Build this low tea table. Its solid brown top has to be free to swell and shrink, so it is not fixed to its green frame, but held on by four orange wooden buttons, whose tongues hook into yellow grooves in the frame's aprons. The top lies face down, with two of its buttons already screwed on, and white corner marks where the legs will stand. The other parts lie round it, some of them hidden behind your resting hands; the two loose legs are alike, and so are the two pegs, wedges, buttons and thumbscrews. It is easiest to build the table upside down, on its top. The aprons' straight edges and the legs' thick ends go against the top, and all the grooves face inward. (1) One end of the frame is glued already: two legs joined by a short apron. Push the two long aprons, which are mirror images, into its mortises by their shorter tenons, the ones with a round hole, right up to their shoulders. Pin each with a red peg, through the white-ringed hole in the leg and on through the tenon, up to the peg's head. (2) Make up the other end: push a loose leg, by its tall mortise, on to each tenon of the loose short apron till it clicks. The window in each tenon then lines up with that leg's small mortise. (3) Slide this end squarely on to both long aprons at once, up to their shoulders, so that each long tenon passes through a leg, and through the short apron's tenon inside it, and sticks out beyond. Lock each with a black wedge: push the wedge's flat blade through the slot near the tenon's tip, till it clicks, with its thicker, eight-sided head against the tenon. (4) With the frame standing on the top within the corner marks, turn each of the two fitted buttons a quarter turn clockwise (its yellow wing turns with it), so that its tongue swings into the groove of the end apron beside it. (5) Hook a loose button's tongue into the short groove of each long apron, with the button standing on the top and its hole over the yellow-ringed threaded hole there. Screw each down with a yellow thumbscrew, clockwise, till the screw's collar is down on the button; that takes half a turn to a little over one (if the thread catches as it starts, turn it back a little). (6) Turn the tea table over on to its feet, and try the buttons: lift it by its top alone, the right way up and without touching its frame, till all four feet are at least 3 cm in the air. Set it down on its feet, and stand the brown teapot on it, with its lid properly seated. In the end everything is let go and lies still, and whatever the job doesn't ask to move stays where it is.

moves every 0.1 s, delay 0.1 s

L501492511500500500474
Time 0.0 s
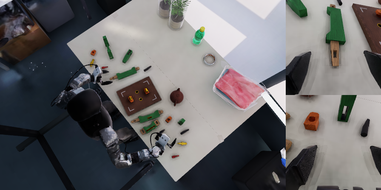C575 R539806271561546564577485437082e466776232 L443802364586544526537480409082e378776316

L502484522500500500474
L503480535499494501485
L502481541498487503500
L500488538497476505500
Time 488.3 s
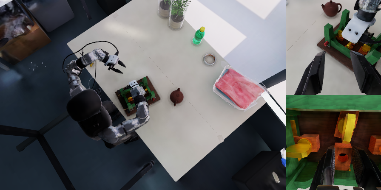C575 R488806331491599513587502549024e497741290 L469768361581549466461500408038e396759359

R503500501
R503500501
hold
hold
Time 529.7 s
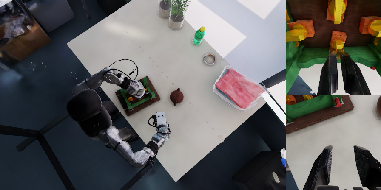C575 R520789294491577564599501513033e494732237 L491799326501600495590501545006e456725336

hold
hold
Le499505506
R498500513504496501525 L500500500500500500540
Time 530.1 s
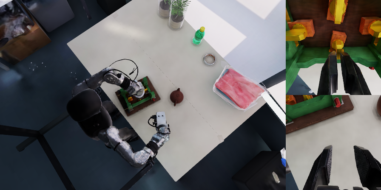C575 R520789294491577564599501513033e494733237 L491799326501600495590501544006e456724336

R496500526508492502525 L501500499500500500540e501497495
R494498542512489502514 L500484500499500499540e496483492
R495495551514488502500 L499470501497498499523
R494495553514487502500 L497461503487493494509
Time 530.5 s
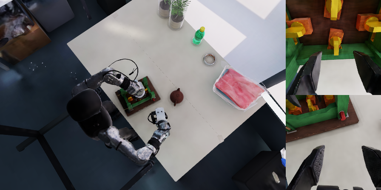C575 R517790304481570569597503524057e497737242 L492795327503600495590499543053e455722336

R496495551514488501500 L496458503478490489500
R496503541510493500500 L497463502471486485500
R496508534507496499500 L499469499470486484500
R499505519503499498500 L500477500471483485500
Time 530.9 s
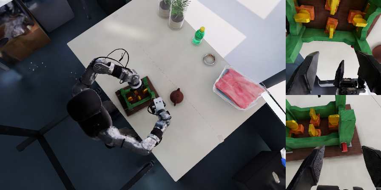C575 R513791321469559575593502537057e502745252 L492781331520594473581499558058e443715346

R502502508 L500480502472481485500
R503499502 L501484503473478487500
R502498502 L501485504473477488500
R500498502 L502486505474475490500
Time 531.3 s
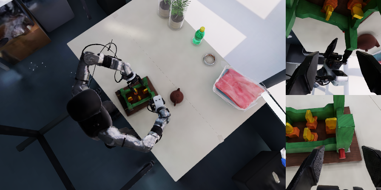C575 R513792324469558575593501537057e503747255 L491776334546576454563509577058e430718357

R500498502 L502487506475474491500
R500498502 L502488506475473493500
R500498502 L501489507475472494500
L501490508476471497500
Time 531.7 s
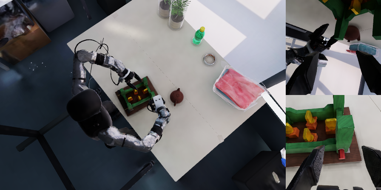C575 R513792325469558575593500538057e503747255 L492773339569557456534529590058e420724362

L501491508476471499500
L501493508476471501500
L500494509475471503500
L500494510475472505500
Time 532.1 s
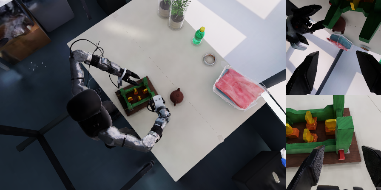C575 R513792325469558575593500538057e503746255 L492772345584547472498553585058e414727363

L499495510475472507500
L499497509474473509500
L499498509473474510500
L499498509473475511500
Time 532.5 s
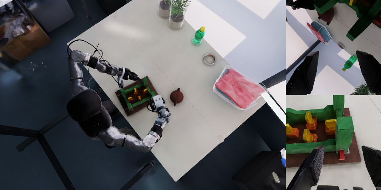C575 R513792325469558575593500538057e503746255 L491772350586550490465572559058e411727363

L499498509472476512500
L500498508471478512500
L500499507471479513500e503503501
L502498507470480513500e505504502
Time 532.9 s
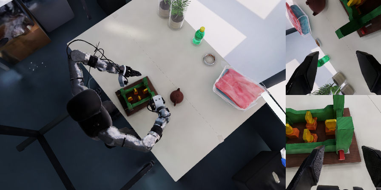C575 R513792325469558575593500538057e503746255 L490773355577563497438576519058e412727363

L503497505469482513500
L505496505468484512500
L504498505467485512500
L506500503465487511500
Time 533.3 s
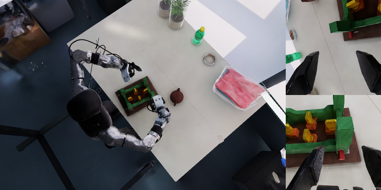C575 R513792325469558575593500538057e503746255 L489776359564576491424561476058e415728364

L507500502465488510500
L510502500464490508500
L511503499464491506500
L515506495466493504500
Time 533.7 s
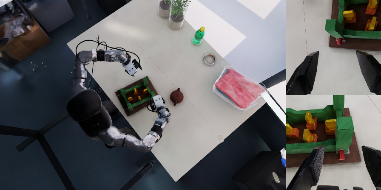C575 R513792325469558575593500538057e503746255 L490781360553578467422529444058e422732364

L517508493468494502500
L521510489476496499500
L522511488484497497500
L516503492492498496500
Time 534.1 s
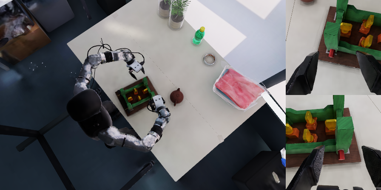C575 R513792325469558575593500538057e503746255 L494788356550568446425501433058e430742363

L509496497497499495500
L505491500499499495500
L504492499499500496500
L504493499499500496500
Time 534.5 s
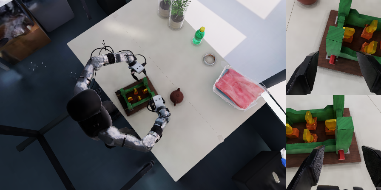C575 R513792325469558575593500538057e503746255 L496790355551565444426499433058e433744362

L504493499499500496500
L504494499499500497500
L502497499
hold
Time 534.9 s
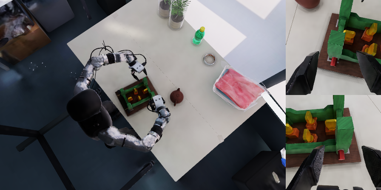C575 R513792325469558575593500538057e503746255 L497788355553563443426501433058e433744362

hold
hold
R498504504 L504504497
R497507508500501501500 L507507494
R498507507 L507506496500499500500
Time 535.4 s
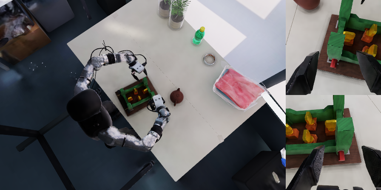C575 R512792326469558576593500538057e503747256 L498789354553563443426501433058e433745362

R499507505 L506505496
R499508505 L506506496
R497508506 L505507495
R498508505 L505506496
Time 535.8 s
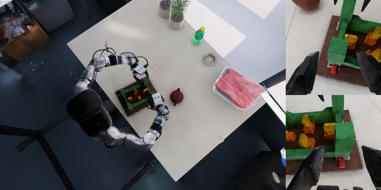C575 R512794329469557576593500537057e503748258 L500791352553563443426501432058e435746361

R498507503 L504505497
R498507503 L505506496
R498507504 L504506496
R498506502 L503504498
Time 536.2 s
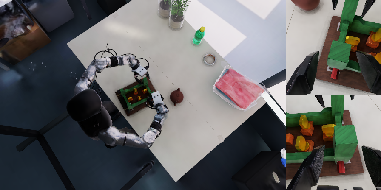C575 R511795331469557576593500537057e503750260 L502793351553562443427500432058e437747360

R500505500 L501502500
R500503498
R500503498
R499503498
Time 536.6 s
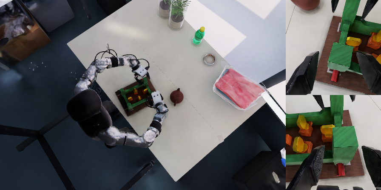C575 R511796332470557576593500537057e503750261 L502793350553562443427501432058e437748360

R499503498
R499502498
hold
hold
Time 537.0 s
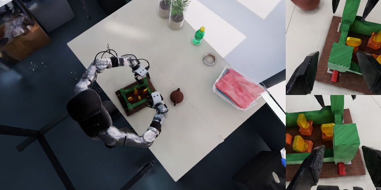C575 R511797332470558576593501537057e503750261 L502793350553562443427501432058e437748360

R500500500500500500460 L500501500500500501460
R500500500500500500460 L500501500500500501460
R500500500500500500460 L500501500500500501460
R501500500500500500473 L499500500500500500470
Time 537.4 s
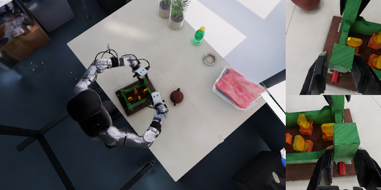C575 R511797332469558576593501537028e503750261 L502793350553563443427501432031e438748360

R501500500500500500473 L499500500500500500470
R500500500500500500473 L500500500500500500470
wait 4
R500497500499500502490 L500497500499500502490
R499493500498500504490 L499493500498500504490
R499488500498500504490 L499488500498500505490
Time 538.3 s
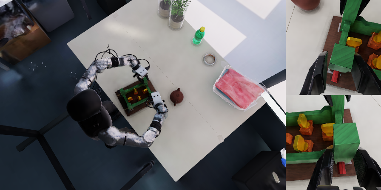C575 R510797331468558575593502537028e503750261 L502793350552563443427499432031e437747360

R500484501499500504490 L499484501498499503490
R501473502504500495490 L499473500502497493490
R501464502509500487490 L498464500506497484490
R499459502512500482490 L497459497509498479490
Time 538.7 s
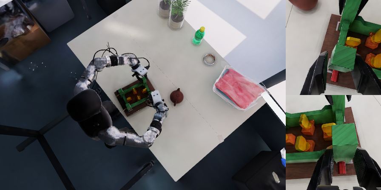C575 R509792331467559574592501540027e503747260 L500788350552564443427499432031e435744361

R500459501513500480490 L497459497511498478490
R499460502513499479490 L496460498511498478490
R499461502513499479490 L497461498511498478490
R499462501514500479490 L497463498512498477490
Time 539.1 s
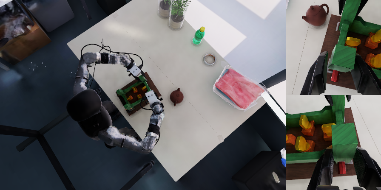C575 R508780331478555581588476540027e502741252 L498777349567557451430523432030e423737365

R499463501514500479490 L496463498512497477490
R498464501515499479490 L495465499512497477490
R498465502515499479490 L495466499512497476490
R498467501515499478490 L496468498513498476490
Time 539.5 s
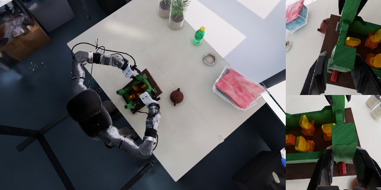C575 R506771330488547587579451537027e500737247 L495767348579546460440548436030e414734365

R497469500515499479490 L495471498512497476490
R497472499515499479490 L494473498512497476490
R495474499516499479490 L493476497512497477490
R495476499516499479490 L493478498513497477490
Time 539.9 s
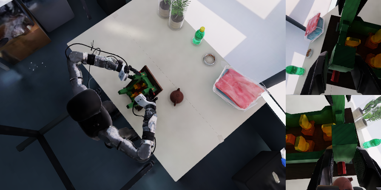C575 R505763330496536593564429530027e498735243 L492760346589530466455569443030e407734364

R495477499516499479490 L493480498513497476490
R495480499516498479490e496505492 L493483498512497476490
R494483498516498479490e496506493 L492486497512497477490
R493485498517498479490 L492488497513497477490
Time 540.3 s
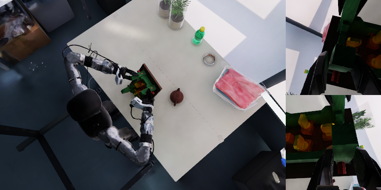C575 R503760329501522598545413519027e496735240 L489757344595513471474585454030e403735363

R493485498517498478490 L492488497513497476490
R493490497517499478490 L491493497513497476490e497513501
R493493496517498479490 L491496496512497476490e499516501
R493494496517498479490 L492496496513497476490
